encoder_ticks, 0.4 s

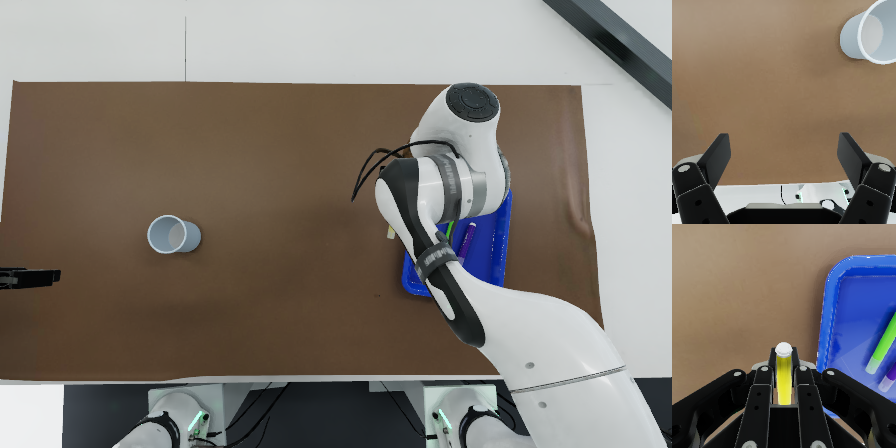R joints 40 22 -27 -94 15 108 21, 595 -191 143, -12 5 -99, -18 -98 -3, 16. L joints 22 -25 -9 -131 -5 107 22, 414 520 257, 0 0 -100, -6 -100 0, 86. Camera 442 -23 870, 10 -3 -99, -1 -100 3
2507,2297,1737,982,2221,3273,2285,16,2304,1759,1943,563,1995,3267,2295,86

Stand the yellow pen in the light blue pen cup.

2684,2162,1776,816,2002,3548,2424,0,2304,1732,1944,547,1992,3252,2319,86
